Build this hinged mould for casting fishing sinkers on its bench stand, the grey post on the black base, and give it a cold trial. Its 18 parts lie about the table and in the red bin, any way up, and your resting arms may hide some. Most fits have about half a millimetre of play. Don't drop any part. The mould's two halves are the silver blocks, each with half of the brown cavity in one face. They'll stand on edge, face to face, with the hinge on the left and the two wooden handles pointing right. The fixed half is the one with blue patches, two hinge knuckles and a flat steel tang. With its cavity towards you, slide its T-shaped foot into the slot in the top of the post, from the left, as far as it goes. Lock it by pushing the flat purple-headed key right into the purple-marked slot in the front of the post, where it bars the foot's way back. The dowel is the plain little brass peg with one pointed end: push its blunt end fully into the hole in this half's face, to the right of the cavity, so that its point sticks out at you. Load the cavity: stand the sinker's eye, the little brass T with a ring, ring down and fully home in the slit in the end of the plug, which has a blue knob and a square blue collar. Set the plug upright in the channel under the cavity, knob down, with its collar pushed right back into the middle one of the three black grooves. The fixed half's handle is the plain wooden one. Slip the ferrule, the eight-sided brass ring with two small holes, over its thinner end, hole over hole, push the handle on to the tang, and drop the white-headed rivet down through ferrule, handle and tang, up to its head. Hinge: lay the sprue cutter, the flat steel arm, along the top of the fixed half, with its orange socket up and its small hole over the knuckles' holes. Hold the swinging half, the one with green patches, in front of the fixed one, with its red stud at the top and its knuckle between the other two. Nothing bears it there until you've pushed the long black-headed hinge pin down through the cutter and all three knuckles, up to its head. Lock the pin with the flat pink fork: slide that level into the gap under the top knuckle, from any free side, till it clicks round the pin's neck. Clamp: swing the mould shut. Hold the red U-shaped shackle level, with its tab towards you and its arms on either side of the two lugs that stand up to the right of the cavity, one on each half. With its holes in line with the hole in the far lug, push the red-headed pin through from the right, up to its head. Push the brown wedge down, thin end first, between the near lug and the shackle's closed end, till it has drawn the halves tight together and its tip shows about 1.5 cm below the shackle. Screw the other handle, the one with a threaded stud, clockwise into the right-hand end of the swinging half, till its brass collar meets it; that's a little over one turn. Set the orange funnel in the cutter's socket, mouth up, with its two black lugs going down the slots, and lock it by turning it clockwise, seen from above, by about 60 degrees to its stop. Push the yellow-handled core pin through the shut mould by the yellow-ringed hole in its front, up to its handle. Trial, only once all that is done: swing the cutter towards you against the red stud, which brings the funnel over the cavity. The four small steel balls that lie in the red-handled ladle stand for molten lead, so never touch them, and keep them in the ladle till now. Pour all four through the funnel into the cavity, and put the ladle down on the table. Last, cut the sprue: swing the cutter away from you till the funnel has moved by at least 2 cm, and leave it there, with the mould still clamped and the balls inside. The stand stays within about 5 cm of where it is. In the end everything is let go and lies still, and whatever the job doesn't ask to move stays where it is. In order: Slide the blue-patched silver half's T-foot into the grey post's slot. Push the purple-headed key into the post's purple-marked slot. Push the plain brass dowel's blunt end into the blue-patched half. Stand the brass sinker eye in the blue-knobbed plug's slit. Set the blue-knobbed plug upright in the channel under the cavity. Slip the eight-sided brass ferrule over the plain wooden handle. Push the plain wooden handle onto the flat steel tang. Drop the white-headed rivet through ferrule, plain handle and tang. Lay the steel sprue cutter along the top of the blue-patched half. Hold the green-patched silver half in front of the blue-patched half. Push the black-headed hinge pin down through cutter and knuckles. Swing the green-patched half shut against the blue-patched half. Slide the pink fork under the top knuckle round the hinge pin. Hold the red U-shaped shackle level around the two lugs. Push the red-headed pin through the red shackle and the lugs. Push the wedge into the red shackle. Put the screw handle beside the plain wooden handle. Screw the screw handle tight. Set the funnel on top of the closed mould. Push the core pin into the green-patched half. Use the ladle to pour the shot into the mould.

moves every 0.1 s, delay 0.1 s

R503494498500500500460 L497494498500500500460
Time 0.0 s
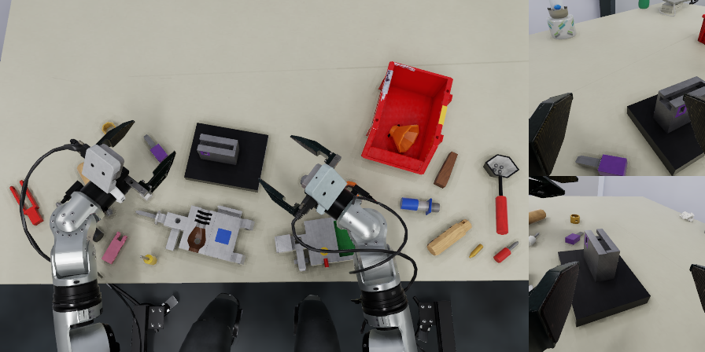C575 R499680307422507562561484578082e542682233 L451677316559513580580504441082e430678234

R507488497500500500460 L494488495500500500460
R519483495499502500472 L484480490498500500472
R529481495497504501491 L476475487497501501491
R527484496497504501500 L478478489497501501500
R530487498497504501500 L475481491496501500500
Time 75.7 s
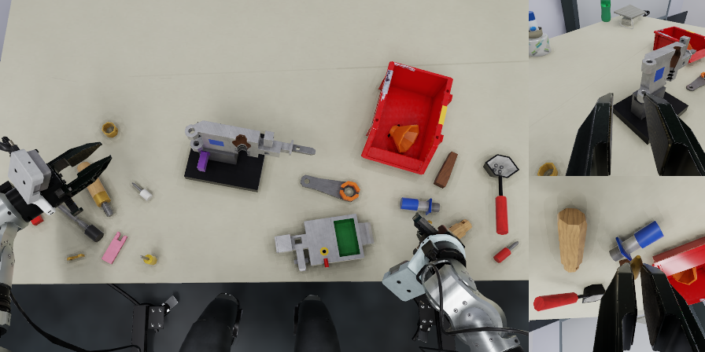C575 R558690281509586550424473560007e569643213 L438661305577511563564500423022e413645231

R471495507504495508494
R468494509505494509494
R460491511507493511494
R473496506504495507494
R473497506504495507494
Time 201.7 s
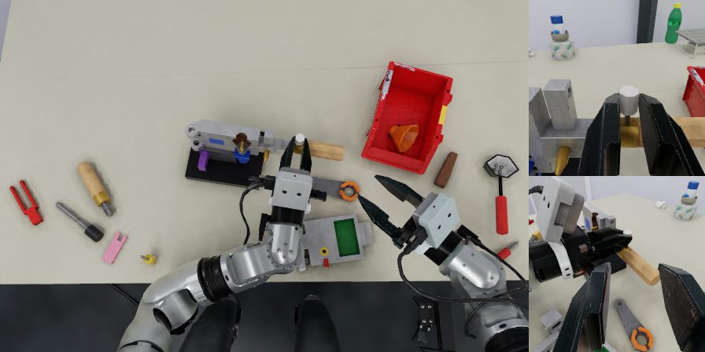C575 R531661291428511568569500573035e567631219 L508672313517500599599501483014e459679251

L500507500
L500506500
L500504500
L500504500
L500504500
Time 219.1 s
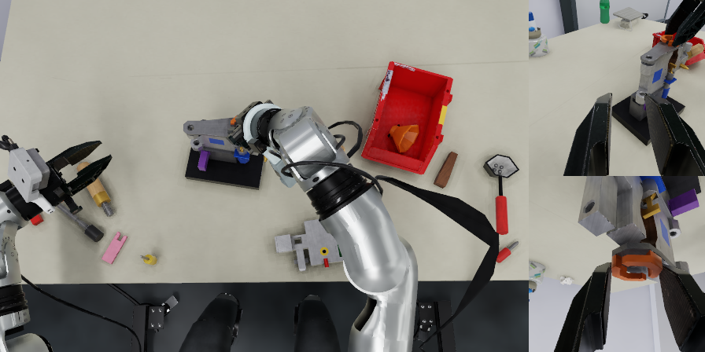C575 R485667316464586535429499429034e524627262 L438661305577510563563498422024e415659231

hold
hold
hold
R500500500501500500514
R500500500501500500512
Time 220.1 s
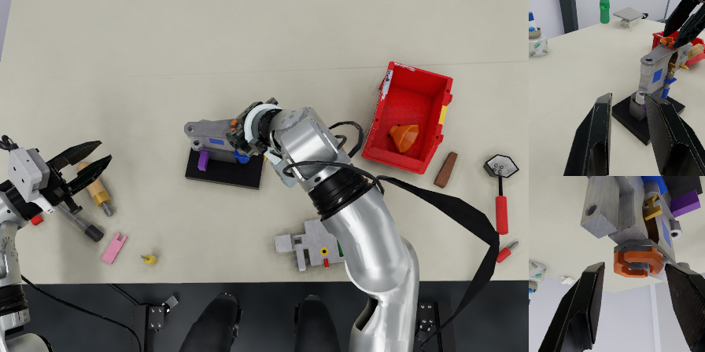C575 R486668316464586536429500429045e525627262 L438661305577510563563498422024e415659231

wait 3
R503493497 L500500500500500500540
R506486495 L500500500500500500540
R499478491500498507500 L500500500500500500540
R489474489501496514500 L500500500500500500525
R480473490502495520500 L500500500500500500513
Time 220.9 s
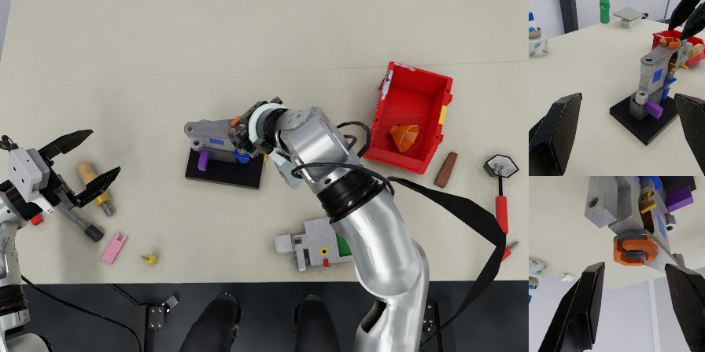C575 R486663315460585535430497429045e527626261 L438661305577510563563498422073e415659231

R475475491502495523500
R475474494502496524500
R477470495503497525500
R482469496503499522500 L515496503498502500500
R487470497503500520500 L529493506496504500500
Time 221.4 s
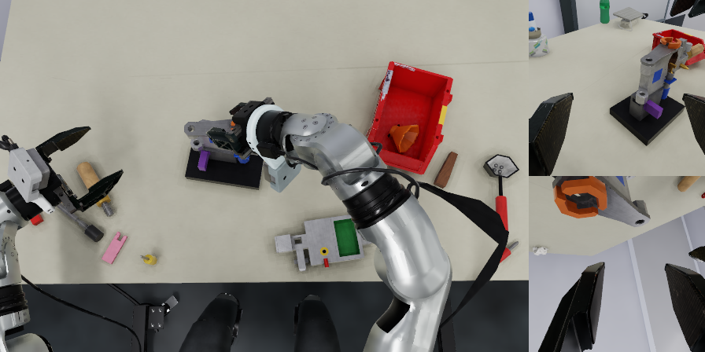C575 R478654312435567536437478426045e534628261 L438661305577510563563498422081e415658232

R489471497502500518500 L540491507495507500500
R492472498502501518500 L543494504494507501500
R495471499502502518500 L544498500492507503500
R497470499502502518500 L544500498492507504500
R498468499502502518500 L543503494492507507500
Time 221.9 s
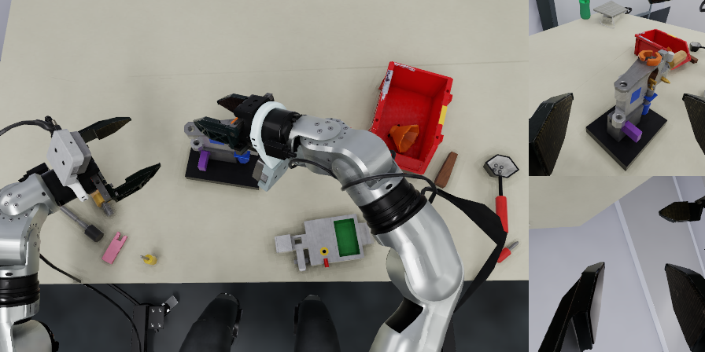C575 R475644313422548540442465427045e539631260 L455657306582516555556495417081e416656236

R500468499501503518500 L542507490492507509500
R502468500501503517500 L541509488492507510500
R505467500501504517500 L539513487491506511500
R508467501501504518500 L538518486491506511500
R509469500501504517500 L535520485491505511500
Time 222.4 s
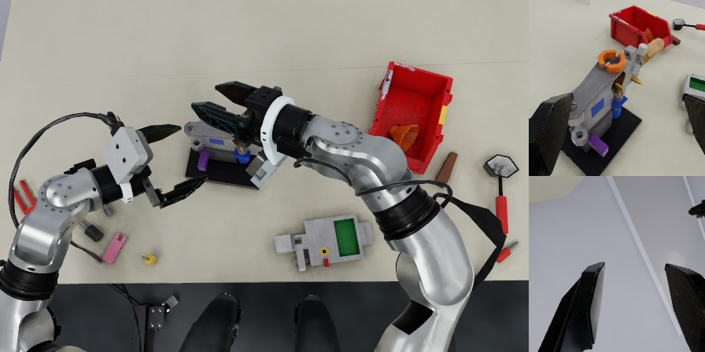C575 R476633314415528545447453430045e543634258 L472659302583533544549495413081e418654242

R510469500500504517500 L535522486491505511500
R512468500500505517500 L535523487490506511500
R514469500500505517500 L534525488490506510500
R516470500500505516500 L534526489490506510500
R518470500499505516500 L535526489490507510500
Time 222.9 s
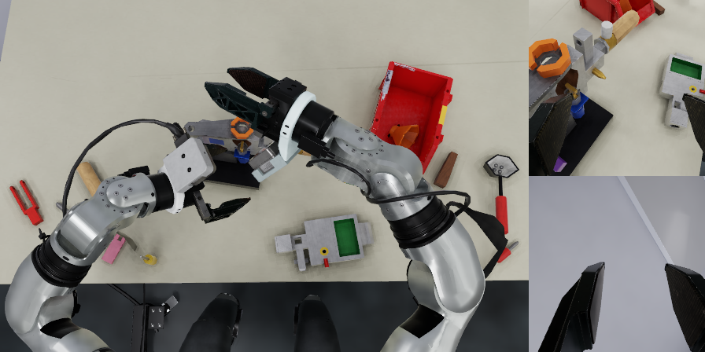C575 R482623315415509552453442434045e547636257 L487667296580550532542492410081e424654251

R519470500499506516500 L536524489490507511500
R521472500498506516500 L534525489490507511500
R522473500498506516500 L534524488491507511500
R523474500498506516500 L533523489492507511500
R525475500497506517500 L533523487493507512500
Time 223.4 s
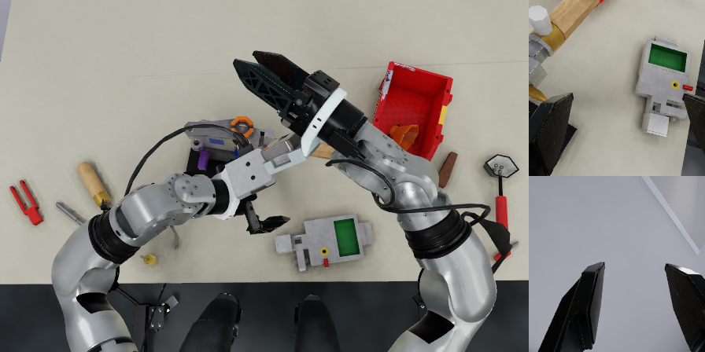C575 R489615316420495560459431440045e550638254 L501676291575564518534486407081e435655260

R528476500497506517500 L533523486494508514500
R526478500497506515500 L529521486495507513500
R527479499496506515500 L524520487498507514500
R527481499496506515500 L519519488500506514500e528488508
R527483499496505514500 L517516488501506514500e526485507
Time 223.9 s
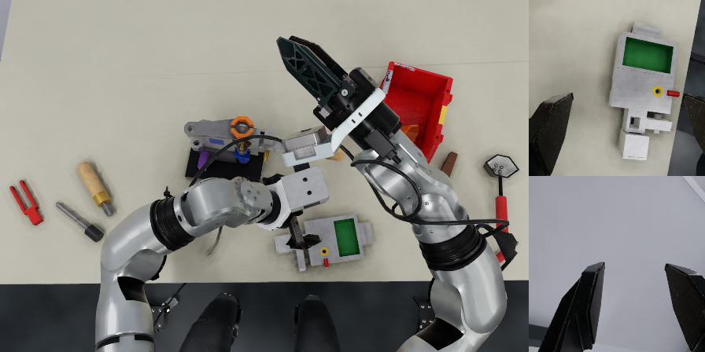C575 R500607317429482569469420448045e554640251 L514685284564577504526483405081e451654266

R517487498498503509500 L511511491500504509500
R514490498498502508500 L509509492500504507500
R513493498498502507500 L508506495502504507500
R515493498498503507500 L508505495503504507500
R513493497499502506500 L506505496503503506500
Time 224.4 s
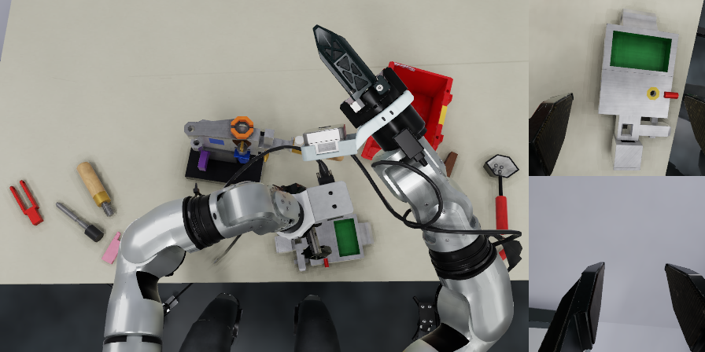C575 R509604318437476574479413455045e556641249 L519690280552585501521488403081e459650268

R511493497499502505500 L504504497502502505500e508488502
R510494498499502505500 L505503497502503505500e508486502
R510494498499502505500 L506503495501503505500
R510494498498501505500e504497495 L506505495501503505500
R507495497499501503500e504496495 L505502496502502503500
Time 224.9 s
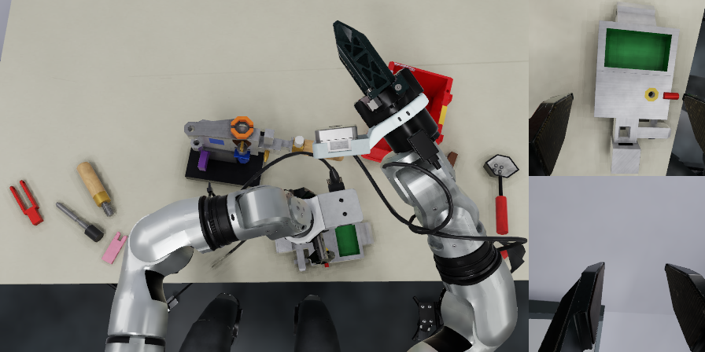C575 R513603318442474577484411458045e557641248 L520692279546589502519492402081e462647268

R504497498 L503501499
R499498497 L502499499
R499497497 L503499498
R500496497 L503499498
R500496497 L503499498
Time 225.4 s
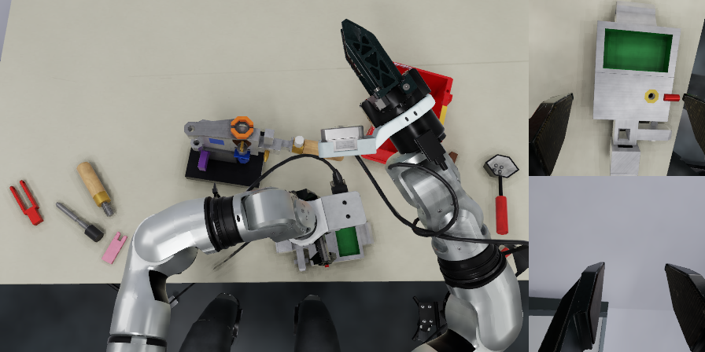C575 R515602318443474578485410459045e558641247 L521693279544590503519493402081e464647268

R500497498 L503499498
R500497498 L501499500
R500497498
R500498499
hold
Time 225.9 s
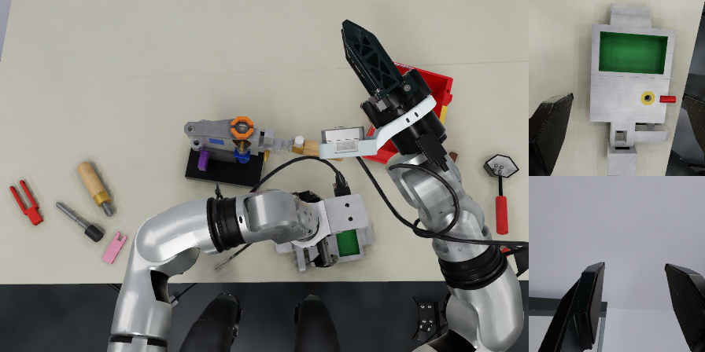C575 R515602317443474578485410459045e558640247 L521692278544590502518494402081e465647268

hold
hold
R514499501496502507500 L503506496502503507500
R528498502492505513500 L506511492505505513500
R539501502488507518500 L504511495505504512500
R539503502486506519500 L499507499502501506500
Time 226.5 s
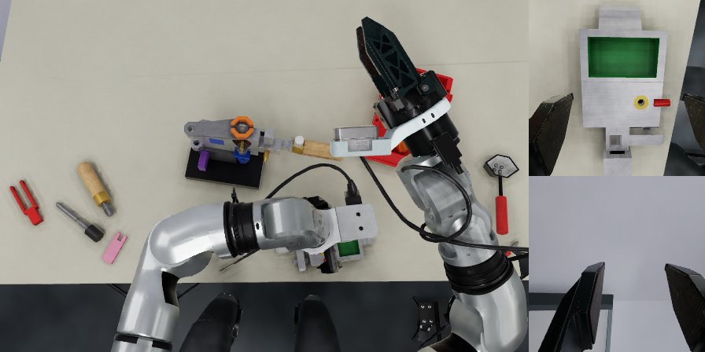C575 R521601317448472581492407463045e559641245 L523694275537593503513498401081e469646268

R537506501485505519500 L496503504501498502500e499491501
R535508500485505519500 L498501502e499490501
R533512500485504518500
R531515500484503518500 L500503498
R529517499484502518500
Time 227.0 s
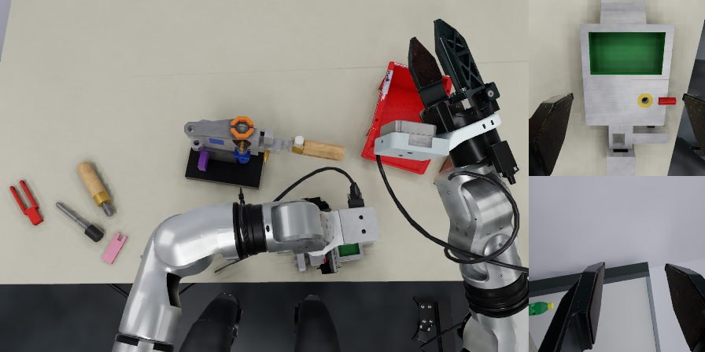C575 R537604317463477590518403483045e563642239 L522695276534594506513501401081e471643267

R527519499484502518500
R524521498484501517500
R523522497484501517500 Le500492500
R521524497484500517500 Le500492500
R519524497484500518500
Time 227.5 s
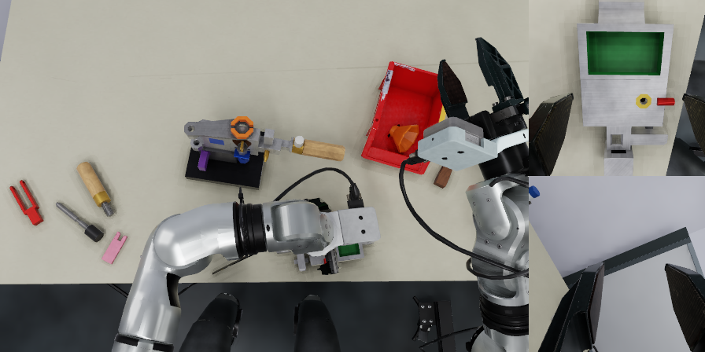C575 R548613316470489595544410504045e565643234 L523695276534594505514501401081e470643267

R517525497484499518500
R517527496484499518500
R515528495484499518500
R513528495484499518500
R510527494484498518500
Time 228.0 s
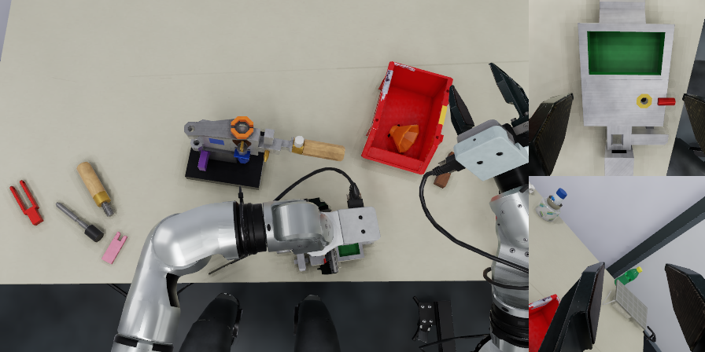C575 R555624314470502595566429522045e566646231 L522695276534594505514501401081e470642267

R509528493484497519500
R506528491484497519500
R504527489485496519500
R502525487485495518500
R500524487486495518500
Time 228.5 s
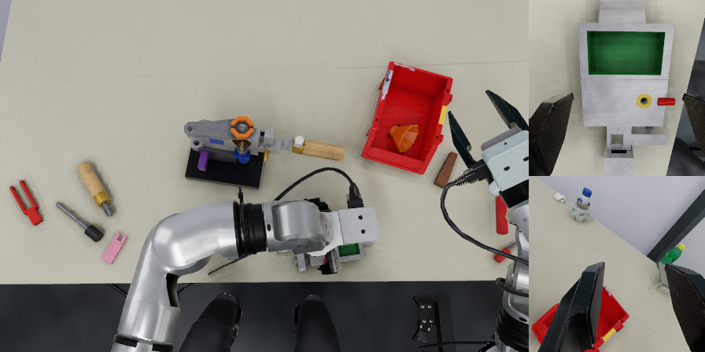C575 R558635310464512592582457538045e567648228 L522695276534594505514501401081e470642267

R499516491490497512500
R498514491491497512500
R498514490491496511500
R498515489491496512500
R498511492494497507500
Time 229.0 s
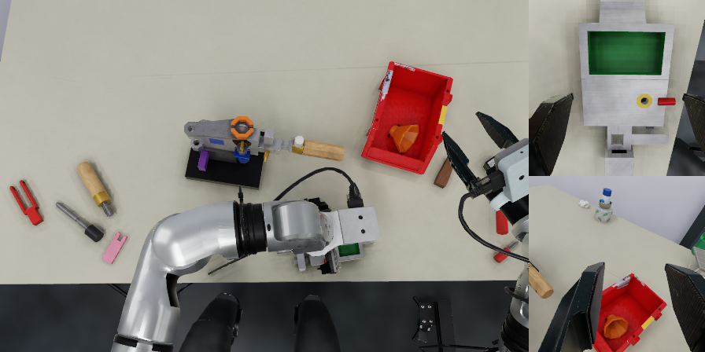C575 R557641306456516588586480546045e567650226 L522695276534594505514501401081e470642267

R498509493495497506500
R498508493495497506500
R498510492494497507500
R497510492494497507500
R497510492494497507500
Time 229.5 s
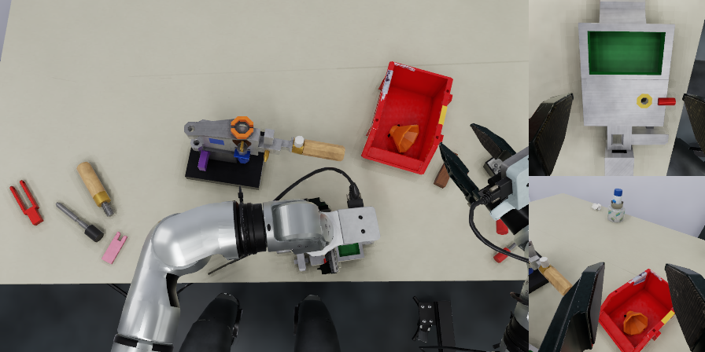C575 R556643303451516586586492550045e567651225 L522695276534594505514501401081e470642267

R498508494495498506500
R499507496496499503500
R499505498497499501500
R499506498
R499505498
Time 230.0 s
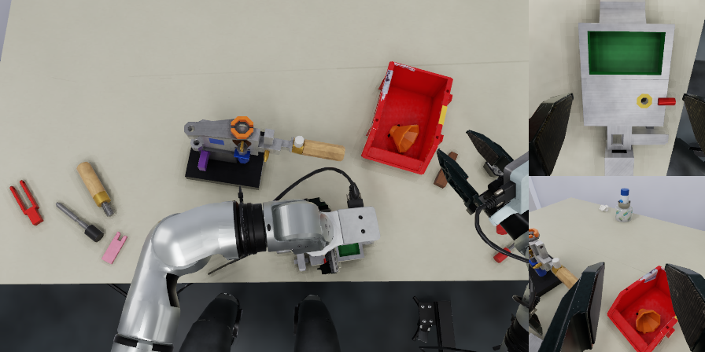C575 R556644302449515584585499552045e567652224 L522695276534594505514501401081e470642267

R499505499
R499504499
R499503499
R500502500
hold
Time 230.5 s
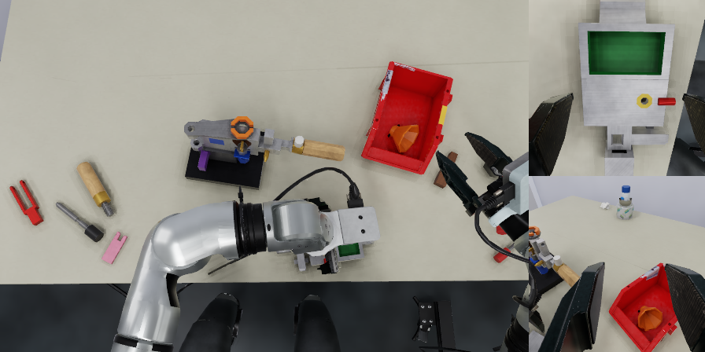C575 R556645301448516584585500552045e567652224 L522695276534594505514501401081e470642267

hold
hold
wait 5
L502508501
L503514502
L503517502
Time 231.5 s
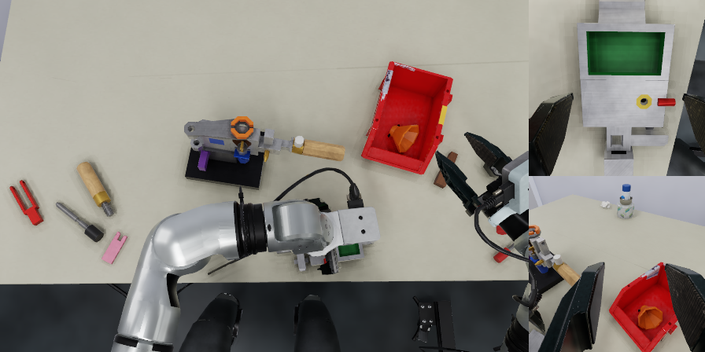C575 R556646301448517584585500553045e567652224 L523696276534594505514500401081e470642267

L502516502
L502512501
L503510501
L503510501
L503510500
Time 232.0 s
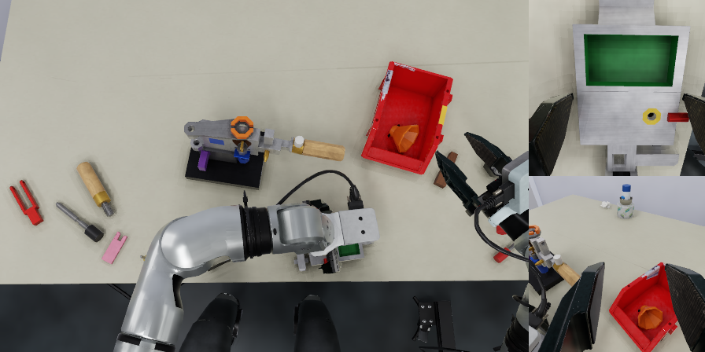C575 R556646301448517584585500553045e567652224 L524701277534594505514501401081e472645267

L503510501
L503509500
L502507500
L500504500
L500502500
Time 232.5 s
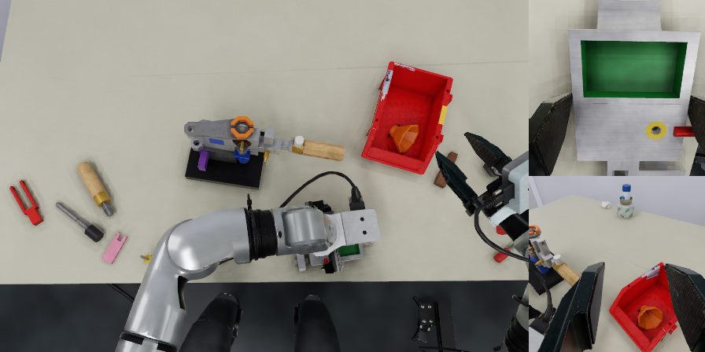C575 R556646301448517584585500553045e567652224 L525704277534594506514501401081e473646266

L500502499
L500502499
L500502499
hold
hold
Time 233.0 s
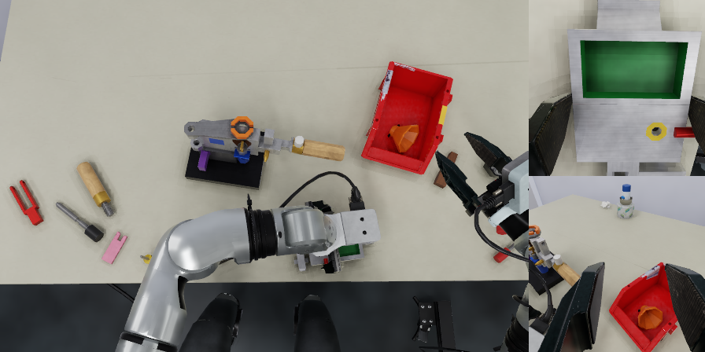C575 R556646301448517584585500553045e567652224 L525704277534594505514501401081e473646266

L500501499500501501480
L500501499500500501480
L499501500500500501487
L499501500500500501487
L499501499500500501487
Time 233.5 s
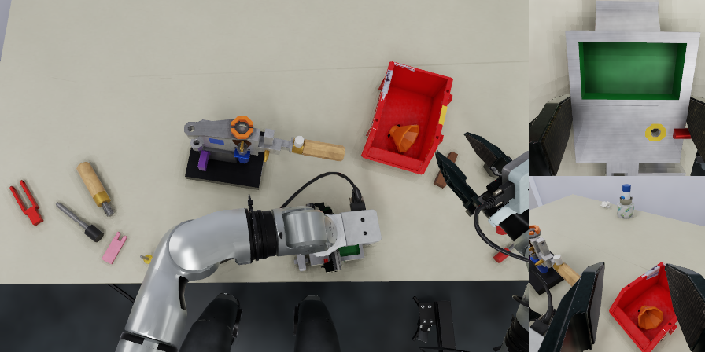C575 R556646301448517584585500553045e568652224 L525704277534594505514501401076e473646266

L499500500
L499500500
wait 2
R500491499507499496493 L500483497498500497490
R500481498513497491493 L501464495496499494490
R499473496518496487495 L507463491492497486490
R498473494518496486500 L516470488490497479490
R496474492518495485500 L515480488490496476490
R494474491518494485500 L515480492491495475490
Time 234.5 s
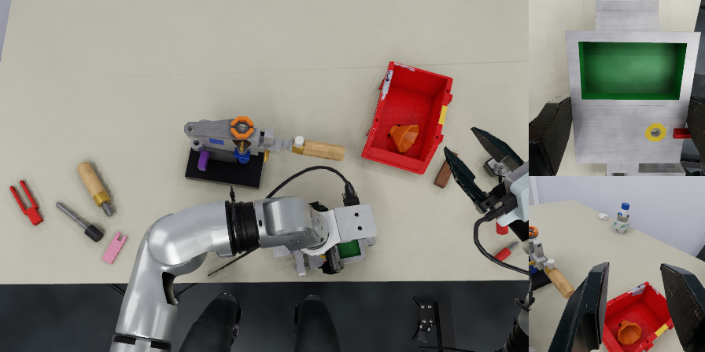C575 R555637300446509583580478555038e568652223 L524697274543590498517489402076e467646268

R491476490518494484500 L514477496492493475490
R490479489517494484500 L513476498493492475490
R487481488516493483500 L509474502494490475490e474524493
R487483487516492484500 L506474505495489475490e474525490
R485486486515492483500 L502472509497487475490
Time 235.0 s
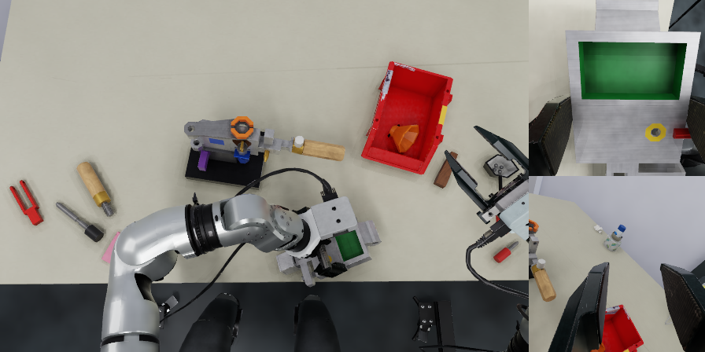C575 R551628296439503579566446553038e568651222 L526694272568573493524469408076e455655266

R484487485515491483500 L498471515499485476490
R482491485514491483500 L496471513499485477490
R482493486513491484500 L496470512499485477490
R480495486513490483500 L494470511498485477490
R480497486512490483500 L492470511498485476490
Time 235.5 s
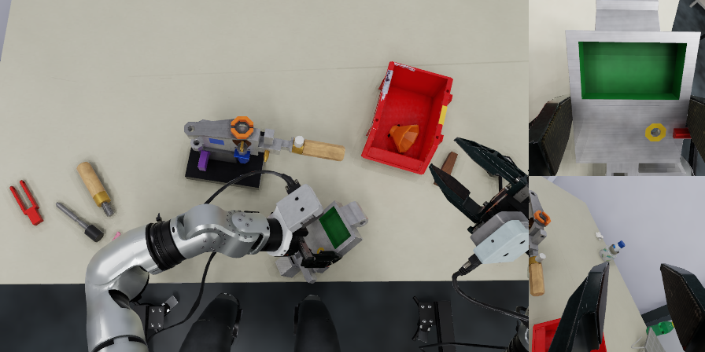C575 R543622290429505570541422547038e568651223 L522689277584554507535456417076e443665260

R479501487512490483500 L491469511499484476490e483520476
R478504487511489483500 L491469511499484476490e487520474
R478507488511489483500 L490468511500484477490
R478510489510489483500 L489467512500485477490
R478513490510489484500 L488469511500485478490
